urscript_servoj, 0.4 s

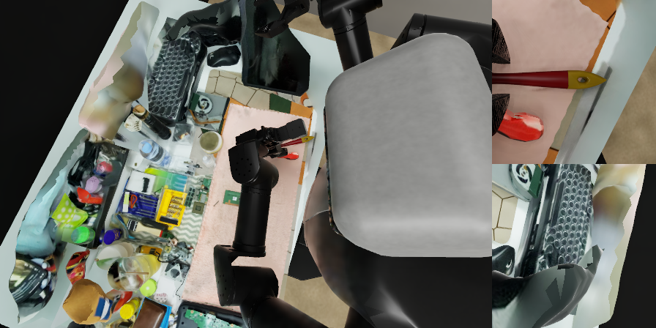R joints 3 -7 -48 -129 32 46 93, 376 -454 228, 76 29 -58, 37 -93 1, 92. L joints -32 7 -78 -92 -32 19 -76, 165 -190 16, -36 -34 -86, -57 82 -9, 27. Camera 208 84 866, 7 -19 -98, -94 -33 0
servoj([0.0571, -0.1238, -0.8302, -2.2442, 0.5583, 0.8109, 1.6160]) # right
rq_move(0) # right
servoj([-0.5521, 0.1152, -1.3666, -1.6056, -0.5644, 0.3373, -1.3246]) # left
rq_move(181) # left

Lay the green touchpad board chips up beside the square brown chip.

servoj([-0.5779, 0.1562, -1.3629, -1.7354, -0.5502, 0.4180, -1.3810]) # left
rq_move(178) # left
